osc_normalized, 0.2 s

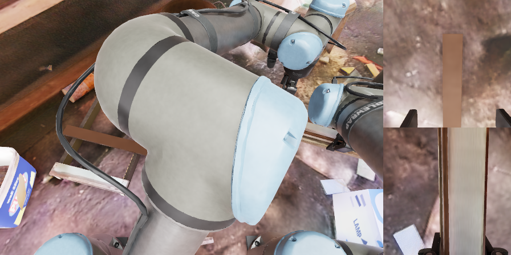R 309 -423 111, 0 0 -100, 94 -33 0, 44. L 486 -314 105, 0 0 -100, 95 -32 0, 88. Camera 6 1 701, 51 -2 -86, -1 -100 2

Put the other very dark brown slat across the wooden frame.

[-0.002, -0.003, 0.003, 0.000, 0.000, 0.000, 0.28, -0.014, -0.030, -0.041, 0.002, 0.001, -0.006, -0.94]
